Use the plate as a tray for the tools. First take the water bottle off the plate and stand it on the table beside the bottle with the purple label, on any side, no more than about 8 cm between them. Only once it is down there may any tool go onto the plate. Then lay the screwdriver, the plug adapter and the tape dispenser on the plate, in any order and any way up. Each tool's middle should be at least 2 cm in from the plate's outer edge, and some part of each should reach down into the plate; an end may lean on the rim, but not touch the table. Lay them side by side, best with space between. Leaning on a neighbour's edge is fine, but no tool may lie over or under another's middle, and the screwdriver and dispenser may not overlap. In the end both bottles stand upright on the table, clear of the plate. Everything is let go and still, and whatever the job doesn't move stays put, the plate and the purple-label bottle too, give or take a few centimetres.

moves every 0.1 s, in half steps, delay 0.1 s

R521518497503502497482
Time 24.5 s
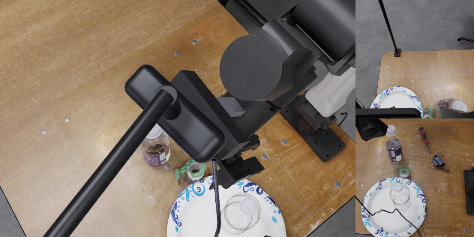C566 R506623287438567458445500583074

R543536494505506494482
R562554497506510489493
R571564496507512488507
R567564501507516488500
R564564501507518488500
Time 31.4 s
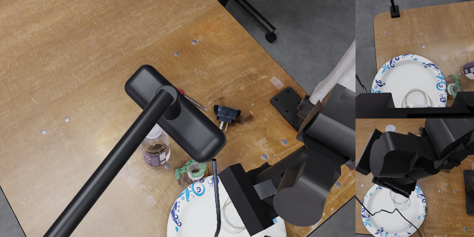C566 R529664280445580475457499590028

R465434515499502502490
R448432519497502500490
R439462527501502498490
R436488530504500498490
R436506528504498498490
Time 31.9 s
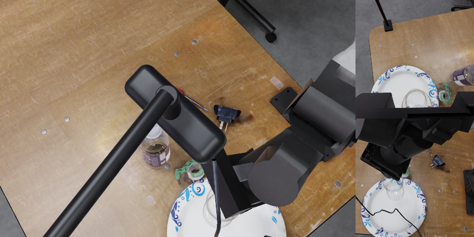C566 R517654284443579478464500593028

R431508524501496498490
R420502515497496503490
R416494508495496506490
R411486502494496508490
R409482500492498509490
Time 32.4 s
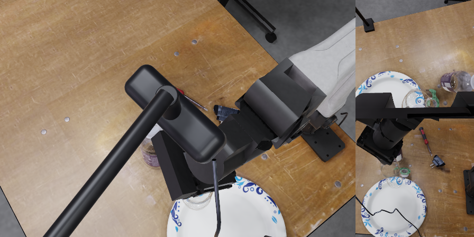C566 R505659291446582483467498595028

R407478504492498509490
R408478508495498509490
R410476509496498507490
R410474512496498507490
R413470514496500507490
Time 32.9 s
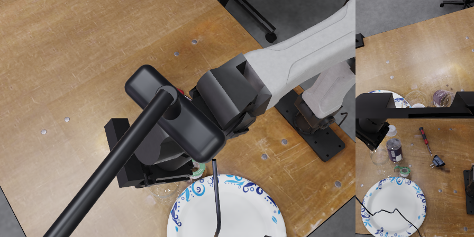C566 R486658294444581484471500596027

R417470520
R423478525499500502490
R429488530500500500490
R457496521
R468510523
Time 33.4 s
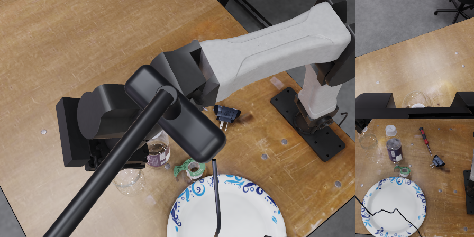C566 R469656300441579486476500597027

R475514521500496497490
R469516521500498500490
R473508517
R476506511
R478504505498496506490
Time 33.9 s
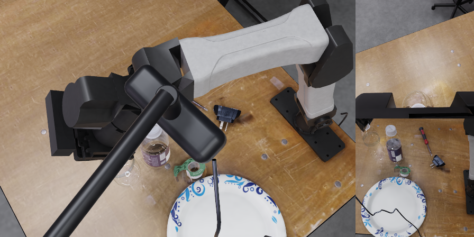C566 R467660304444582487477500597027

R476508507498496506490
R480516509
R484520510
R485520509
R484518507
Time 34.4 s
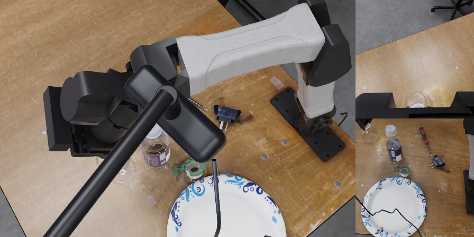C566 R465661306442581486477500597027

R483516504
R486514504
R489510501
R490506500
R491504498
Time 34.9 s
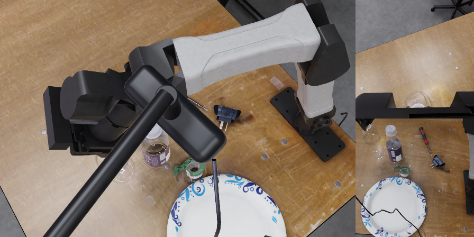C566 R464663307442580486477500597027

R491504498
R493504499
R493504499
R496504502
hold
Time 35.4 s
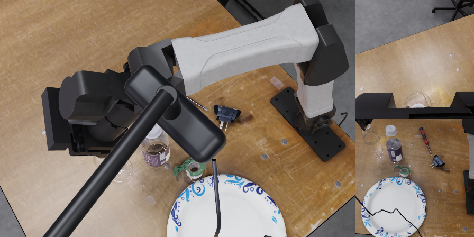C566 R463664307442580485475500597026

hold
hold
hold
R500500500500500500530
R500500500500500500530
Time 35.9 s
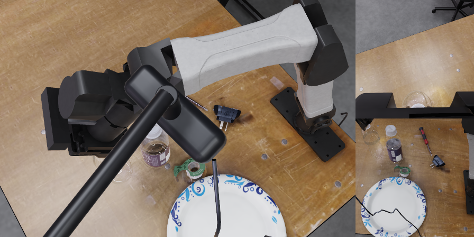C566 R463664307442580485475500597031

R500498500501500498524
hold
R518480510
R533460519
R544450541501508496500
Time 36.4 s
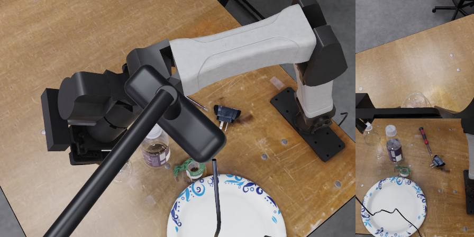C566 R463665307443581485475500597056

R550442559501516493500
R546450576502524491500
R538462583502528488500
R534480582500532487500
R531490582501534486500
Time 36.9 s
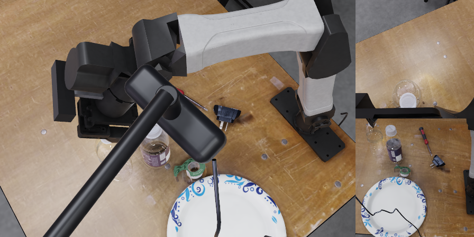C566 R468662319448585492485500599056

R531502579501534486500
R530508577500534484500
R531518572501534483500
R535530570500534482500
R542544565499534479500
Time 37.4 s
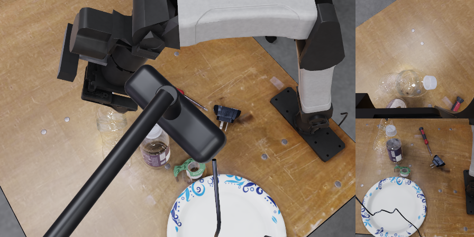C566 R472664335454589501504501600056

R547554562499534476500
R550554559498536477500
R548552555497536479500
R549552553497536479500
R546548551497536482500
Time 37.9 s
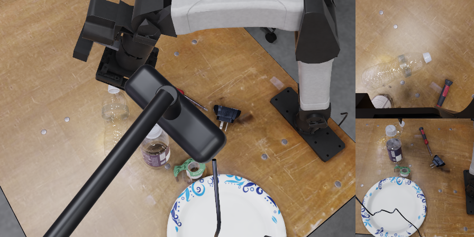C566 R481675349469595508526501597056

R549550548497534482500
R548554545494534482500
R531536531496526489500
R522532526496524492500
R516528521497522495500
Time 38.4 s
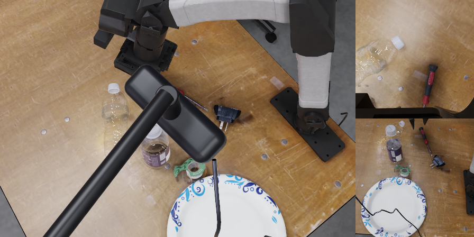C566 R490684357482598509543500590056

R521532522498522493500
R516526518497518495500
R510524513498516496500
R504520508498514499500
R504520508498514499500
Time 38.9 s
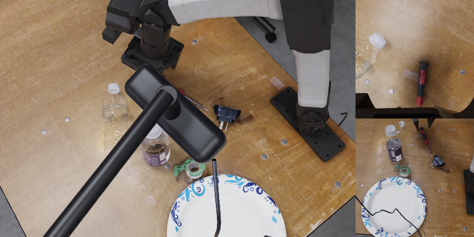C566 R493688360487599508550499587056

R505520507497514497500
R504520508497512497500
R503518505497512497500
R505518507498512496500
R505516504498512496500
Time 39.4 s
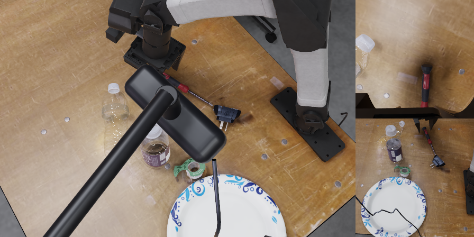C566 R494692362489599508554499584056

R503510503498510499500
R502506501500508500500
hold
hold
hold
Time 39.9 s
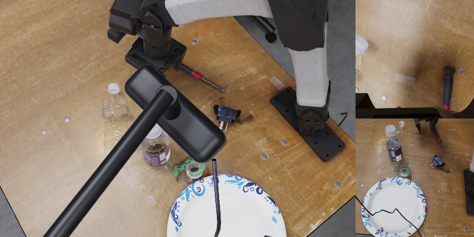C566 R495694363491599508556499583056

hold
R480496499490514497500
R462490500480526496500
R445484501471534494500
R443478500467538496500
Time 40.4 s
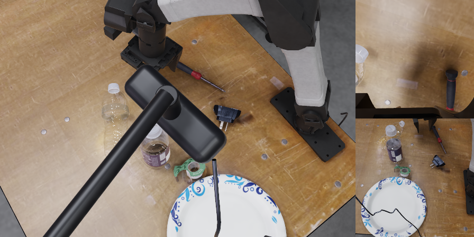C566 R489694364492600503565503576056

R452474492464538494500
R457472486461538494500
R460472483461540494500
R457472483460540495500
R457472483461540497500
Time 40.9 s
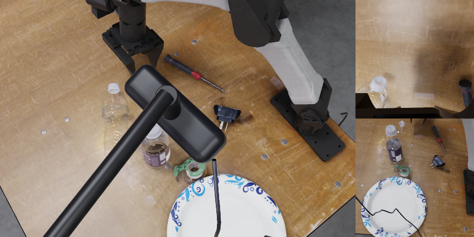C566 R478692366490599487580516558056

R456472484462540500500
R474476484470530499500
R474478484473528498500
R473480486474526500500
R468480489477524502500
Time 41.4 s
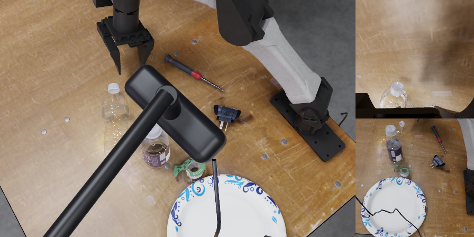C566 R471689365485595472590525536056

R476484491480518502500
R482490490483516502500
R483496489485516503500
R482502490486516504500
R480506489486516504500
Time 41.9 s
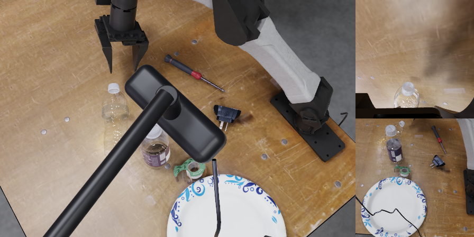C566 R467688364480592465593529522056

R478500492488516505500
R478492495491514508500
R484490497494510508500
R488486498498506506500
R490480500499504507500
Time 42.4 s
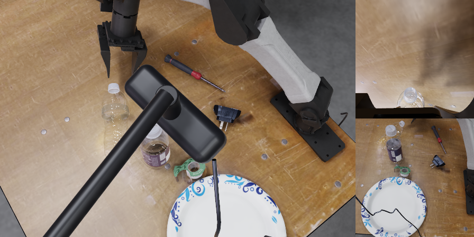C566 R465692363478589461595529513056

R492478501501502508500
R493478499499500507500
R496478499
R497476500
R496478502
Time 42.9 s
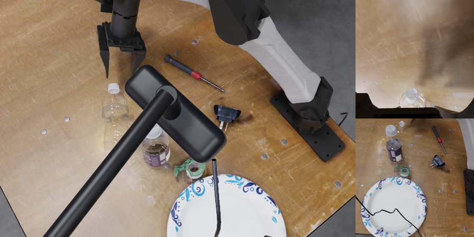C566 R464692363476589460595530511056

R497482503
R499488502
R502496501
hold
hold
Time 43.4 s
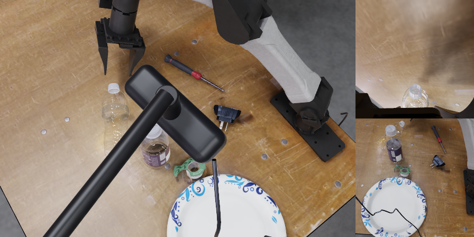C566 R463689363474588461594533511056

R501504498
R501506498
R501506498
R500506500
R500506500
R500504500
R500504500
R500504500
R500504500
R500504500
R500504500
R500504500
R494522492
R487536484
R482546480
R485554480
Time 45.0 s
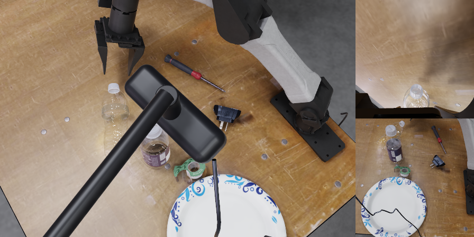C566 R463689363473588461593534512056

R488556477
R489554478
R490550481499502494500
R490548484
R493546484499502494500
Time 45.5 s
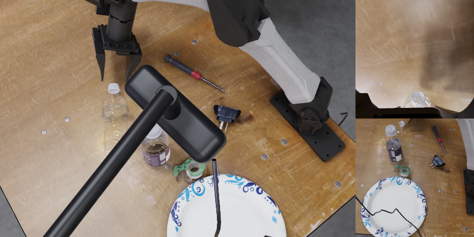C566 R460694361472588461593535512056

R494548482499502494500
R496546483498502493500
R499542486498502493500
R499536489498502493500
R500532490499502494500
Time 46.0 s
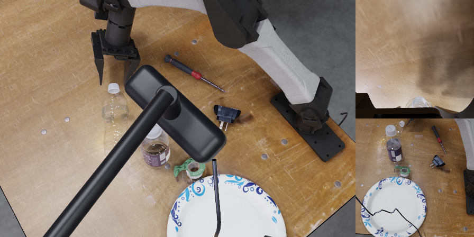C566 R459696360472588461593535512056

R502530488498502493500
R503530490499502492500
R503526490499502494500
R502518494
R501508498
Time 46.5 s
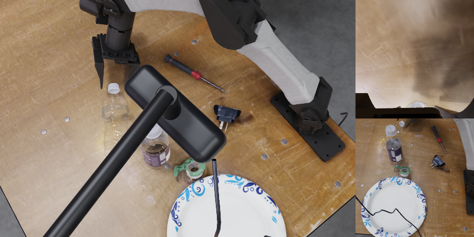C566 R460699359474588461594533511056

R497498503
R496496505
R499496502
R500496503
R502496501
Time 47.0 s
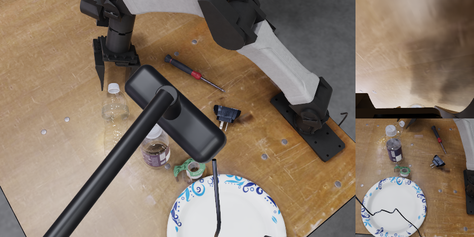C566 R460701359474589461594532511056

R502496501
R502496501
R502496501
R500496500
R500496500
R500496500
R500496500
R500496500
R500496500
R500496500
R500496500
R500496500
R500496500500500500460
R500496500500500500460
R500496500500500500472
R500496500500500500490
R500496500500500500490
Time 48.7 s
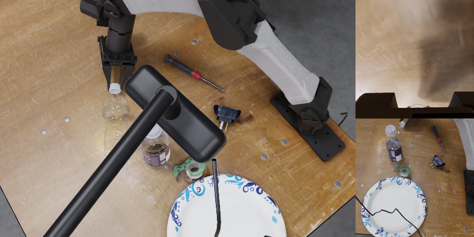C566 R460701359474589461594532511024

R500496500500500500490
hold
hold
hold
R497496500
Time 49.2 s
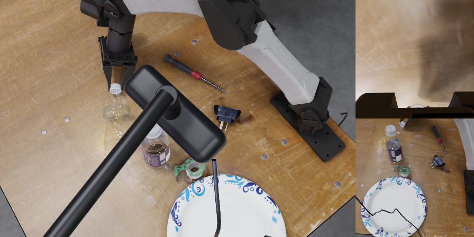C566 R460700359475589461594532511024

R497496500
R497496500
R497496503
R499496502
R499498502
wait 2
R494472501503498500490
R490444500506498499490
R486428499520496501490
R492438494530494498490
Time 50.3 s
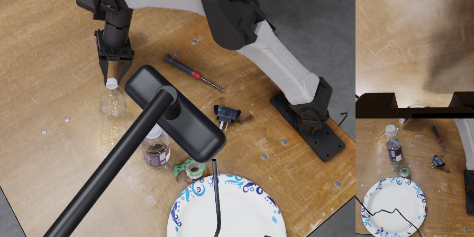C566 R457692361471589465593535513024

R505454488539490493490
R506454489546488494490
R503450497552488496490
R503446503554488498490
R503446505554486500490
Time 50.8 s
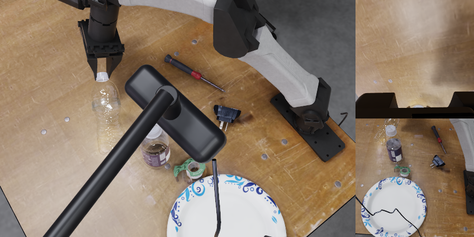C566 R454681357472595489591530529024

R506450508554484500490
R509454505556484502490
R506452502554482503490
R505454494555480506490
R503458487555480509490
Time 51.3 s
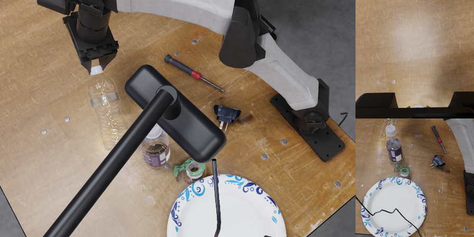C566 R454670355468593516586521547024

R504464483555480512490
R500468482553478515490
R494468482553478520490
R490466484552478525490
R488464483550478528490
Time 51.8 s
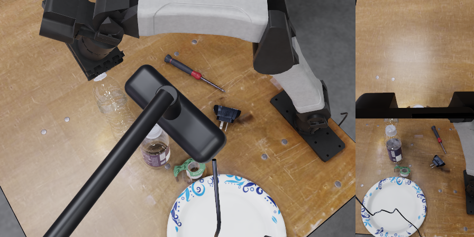C566 R458664348458582538576509565024

R485460480549476532490
R485458480546476535490
R488456480545476537490
R489456478541476539490
R491454477538474542490
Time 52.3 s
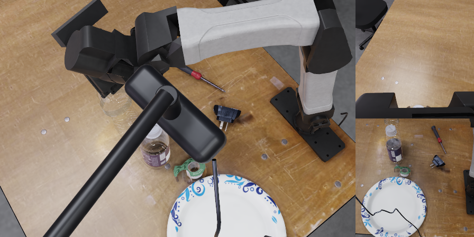C566 R461658342438562547562502579024

R490466474537474543490
R492478472534474544490
R485484480523482535490
R479496488515490525490
R477500497509496518490
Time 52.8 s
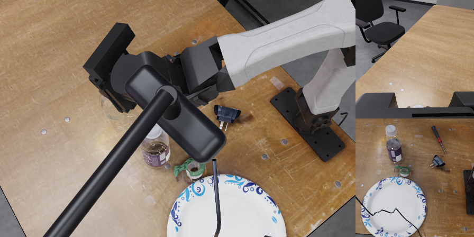C566 R463656337422542545549498587024

R486514499505500512490
R494524498503500505490
R497528495
R497528495
R499532494
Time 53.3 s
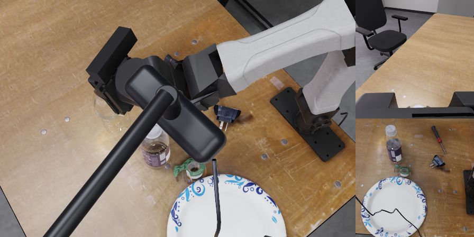C566 R461657337419536546549500587024

R499536494
R500532497
R498528496
R498524496
R498524496
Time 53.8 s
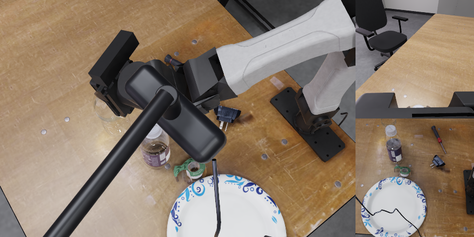C566 R461658336418535546549501587024

R500526497
R500528497
R500526497504498495490
R498520499
R498514499
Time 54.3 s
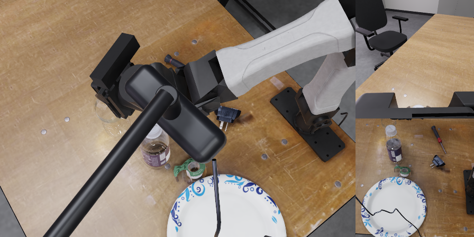C566 R461660336418535546549500587024

R498508499
hold
hold
hold
hold
R500502500500500500540
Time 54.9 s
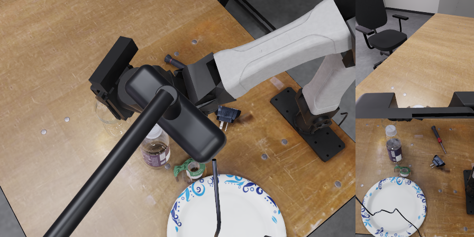C566 R461661336418535546548499587024

R500500500500500500540
R500500500500500500534
R502500501500500500512
hold
hold
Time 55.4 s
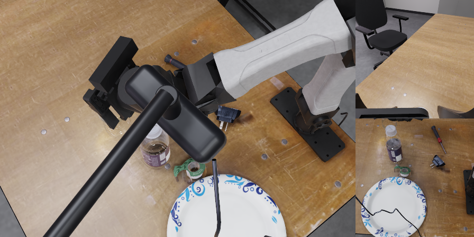C566 R461661336418535546548499587066

R514484493
R527466486
R543448479
R555426478
R567432498491506492500
